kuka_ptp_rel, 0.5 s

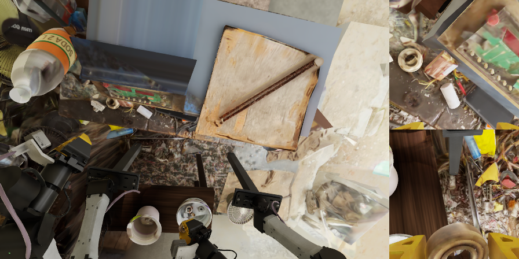R joints 104 65 55 -40 13 11, -39 4 275, 6 66 -75, 100 -5 4, 36. L joints 17 57 71 -68 16 -30, 242 337 351, 63 -9 -77, 50 -72 49, 41. Camera 446 83 907, -21 -8 -97, 18 -98 4

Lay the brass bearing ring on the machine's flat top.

R: PTP_REL {A1 -19.30, A2 12.62, A3 21.70, A4 -5.88, A5 -6.09, A6 -5.55}
R: GRIP(0.0)
L: GRIP(41.6)
